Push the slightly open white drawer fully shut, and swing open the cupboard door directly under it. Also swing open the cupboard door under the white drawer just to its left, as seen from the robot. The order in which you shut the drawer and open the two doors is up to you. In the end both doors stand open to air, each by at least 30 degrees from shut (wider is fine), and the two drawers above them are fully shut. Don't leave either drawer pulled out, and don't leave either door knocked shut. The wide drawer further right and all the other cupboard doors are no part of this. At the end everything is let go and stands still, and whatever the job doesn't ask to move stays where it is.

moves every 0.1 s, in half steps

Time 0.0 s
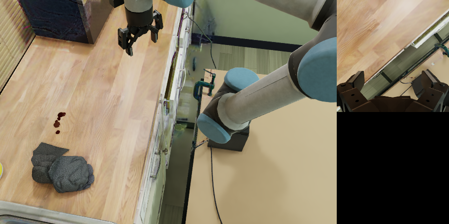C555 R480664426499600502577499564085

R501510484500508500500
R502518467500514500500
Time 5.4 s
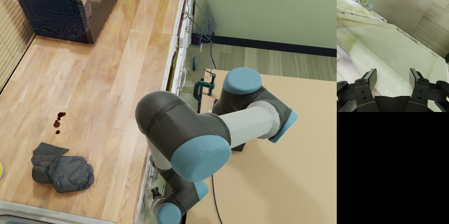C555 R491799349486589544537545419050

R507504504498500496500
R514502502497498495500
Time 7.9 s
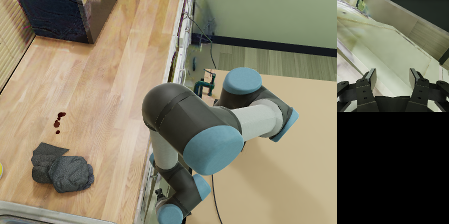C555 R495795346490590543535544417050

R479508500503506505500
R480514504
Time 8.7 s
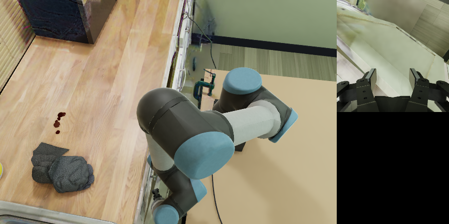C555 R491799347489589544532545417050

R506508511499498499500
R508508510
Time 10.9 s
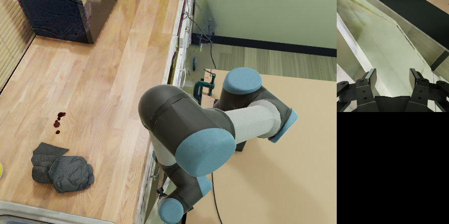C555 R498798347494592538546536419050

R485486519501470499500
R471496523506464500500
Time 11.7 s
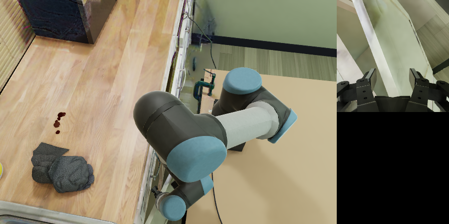C555 R494800351485591539563539432050

R504514496497506500500
R505506488493512502500
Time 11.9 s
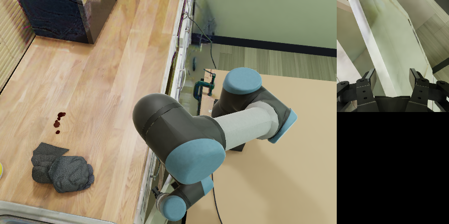C555 R494801350486591538561538431050

R506502484490518499500
R506498476486522501500
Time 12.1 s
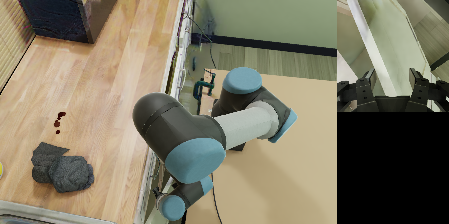C555 R495801349488593535557536426050

R504496474486526501500
R504496471482528502500
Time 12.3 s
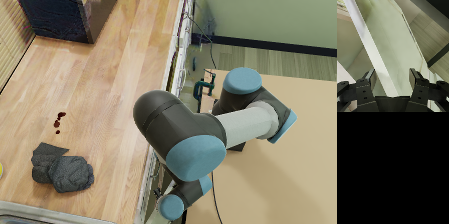C555 R496801346490594532551532420050

R504494471480530501500
R504494471477528501500
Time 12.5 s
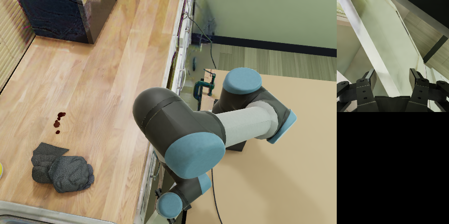C555 R496801345492596528545528415050

R503492473479528500500
R503494479479528500500
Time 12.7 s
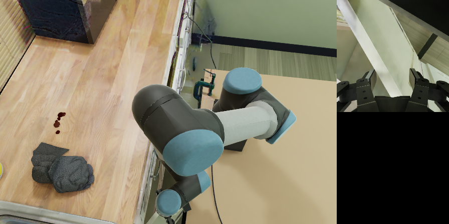C555 R497801342494597522537523410050

R502494480482528500500
R503494484484526499500
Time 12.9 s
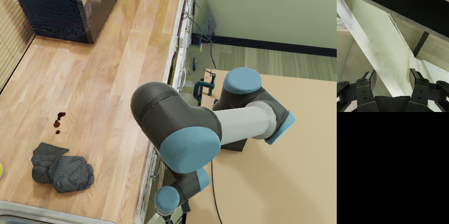C555 R497800340497599515527516405050

R502494486487522499500
R501494490490518499500
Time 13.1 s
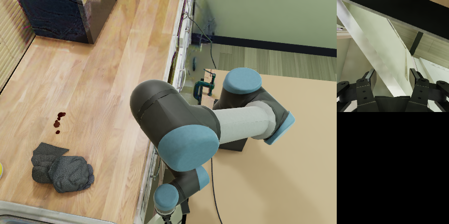C555 R498800339498599512521512403050

R500496492492514500500
R500496494496510502500
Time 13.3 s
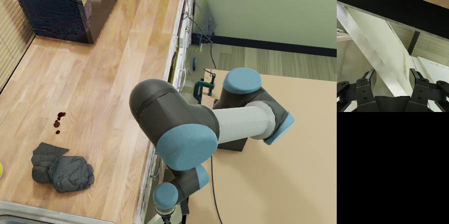C555 R498799338499600509517510402050

R498498496497506500500
hold
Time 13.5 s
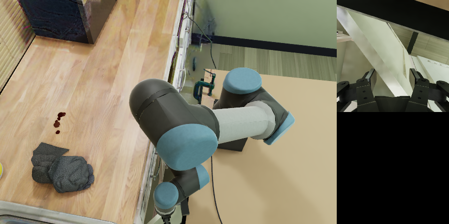C555 R498799338498600509515509402050

hold
hold
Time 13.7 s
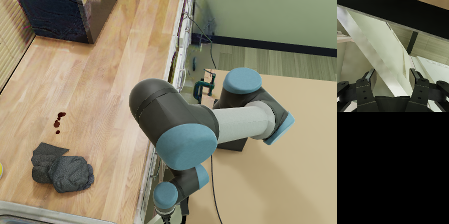C555 R498799338499600509515509402050

hold
R497482500
R499468501
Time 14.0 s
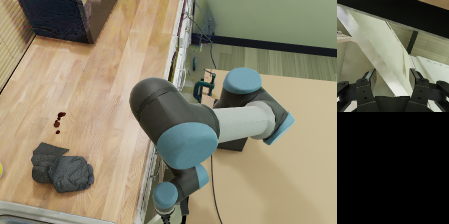C555 R498798338499600509515509402050

R499436501499498501500
R499416504499496501500
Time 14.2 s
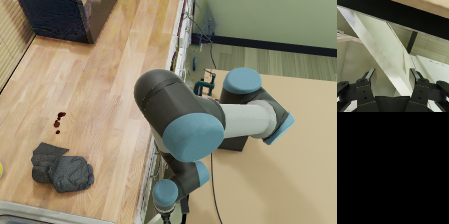C555 R497794338499600509515509402050

R497380503497492500500
R497362503499488499500
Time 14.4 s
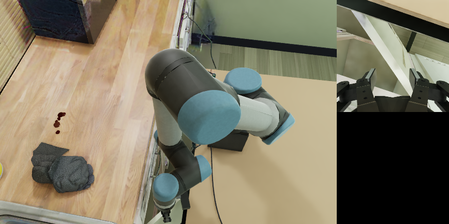C555 R497781338498600508518508402050

R497344506497484500500
R496340510497482500500
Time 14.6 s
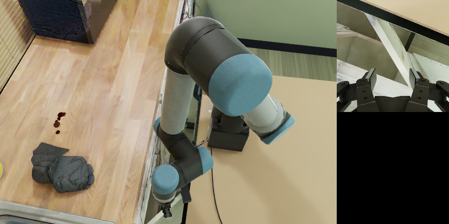C555 R497767338498600507523507403050

R490340526496478499500
R482342538494476497500
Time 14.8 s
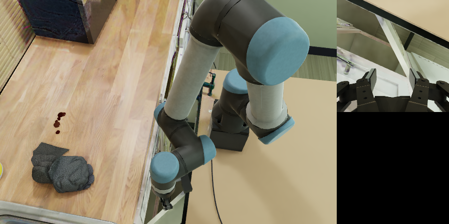C555 R496752341498600505530506405050

R474352562494474497500
R469360574494472497500
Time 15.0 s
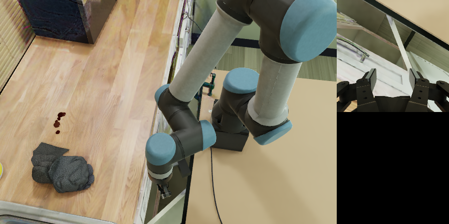C555 R493739346498600503538504408050

R466378598494468497500
R465390611494466497500
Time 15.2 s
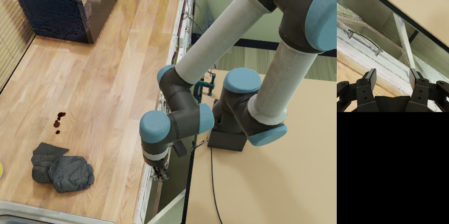C555 R490728355499600501547502412050

R466422634496466499500
R468448646499466499500
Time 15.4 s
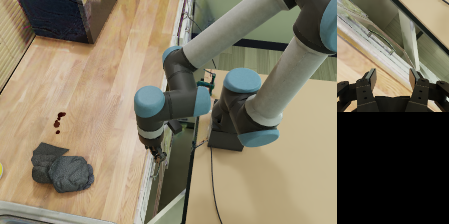C555 R487721367499600500557500418050

R473476659500466500500
R476488661500466500500
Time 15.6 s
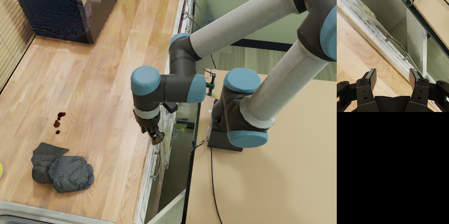C555 R484718382499600500565501424050

R479496661500466500495
R479498661500466500495
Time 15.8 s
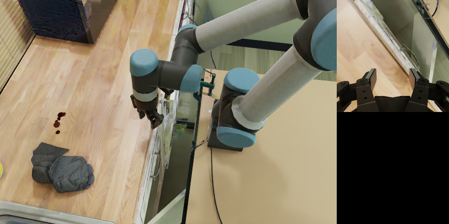C555 R482718396499600500573501432048

R485498661500466500491
R492500662499466501500
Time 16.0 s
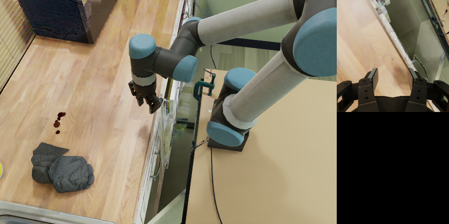C555 R481718411498600500580501440043

R506500661496468504492
R514498661493468510495
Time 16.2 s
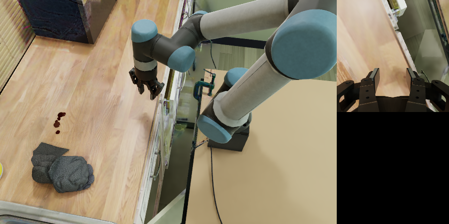C555 R481718426497600498586502448039

R533498658489470515491
R544498655490470518495
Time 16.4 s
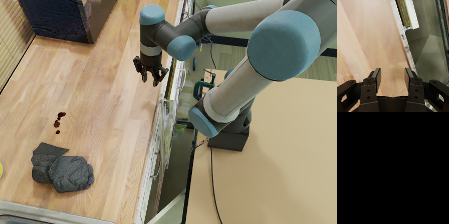C555 R484717440492600495590505457035

R555500651488472519492
R556498650487472521500
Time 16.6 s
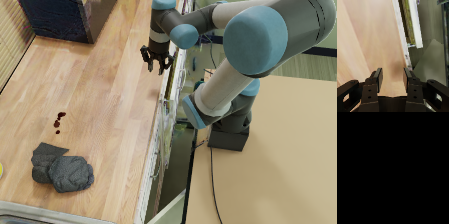C555 R489717454487599490593509465031

R559500650484472521492
R559500650484472521495
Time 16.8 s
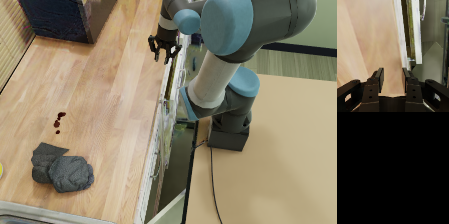C555 R494717467482597484595514473027

R565506647480478525495
R569510645477486528500
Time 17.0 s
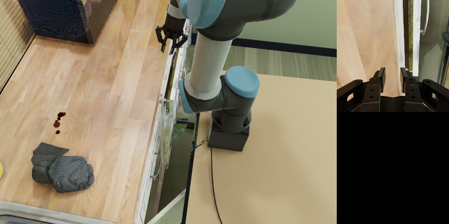C555 R500717481475594477596520478024

R581526634468502539500
R589540625461514543500
